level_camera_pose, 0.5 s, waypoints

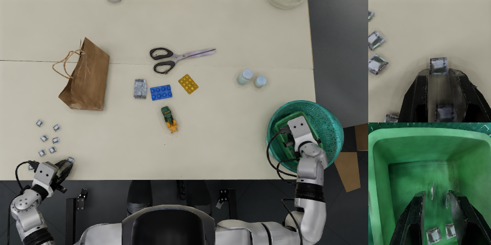R 411 801 103, 11 85 52, 88 -32 34, 22. L -323 845 2, 36 65 67, 88 -1 -47, 19. Camera 855, 6 98 17, 100 -6 0
R603700276511585552588468534022 L419711251536565567588499453019

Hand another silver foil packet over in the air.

R602700276511585552588468534022 L420711251536564568588500453011
